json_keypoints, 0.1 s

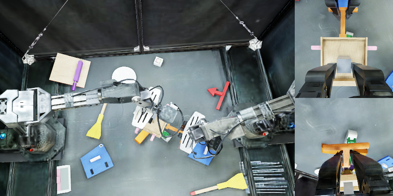R -25 -137 123, 14 22 -97, -87 50 -1, 13. L 34 -25 186, -13 -25 -96, -87 48 0, 28. Camera -160 -4 981, 32 -1 -95, -7 -100 -1
{"right": {"points": [-41.8, -163.2, 238.8, -11.1, -144.7, 123.1, -39.4, -128.5, 122.8]}, "left": {"points": [49.7, 5.1, 301.1, 12.7, -13.2, 185.9, 54.4, -36.3, 186.1]}}

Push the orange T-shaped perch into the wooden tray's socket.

{"right": {"points": [-42.4, -158.2, 244.5, -16.2, -136.2, 129.1, -33.5, -126.3, 128.8]}, "left": {"points": [49.7, 4.2, 297.1, 24.3, -19.8, 181.9, 41.8, -29.5, 181.8]}}
